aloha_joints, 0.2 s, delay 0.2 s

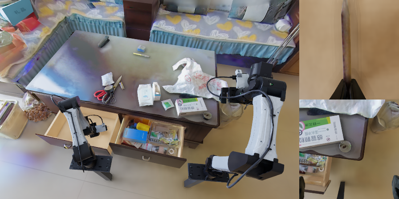R joints -12 76 98 -85 -5 -12, 269 -351 629, 47 0 -88, 3 -100 2, 98. L joints 29 166 52 47 16 96, 307 428 37, 47 -6 -88, -83 -35 -42, 7. Camera -177 10 1217, 57 2 -82, 7 -100 3
[0.508, 2.904, 0.912, 0.827, 0.284, 1.676, 0.07, -0.210, 1.329, 1.717, -1.481, -0.093, -0.215, 1.00]

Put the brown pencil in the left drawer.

[0.504, 2.893, 0.922, 0.835, 0.286, 1.672, 0.00, -0.210, 1.329, 1.717, -1.481, -0.093, -0.215, 1.00]
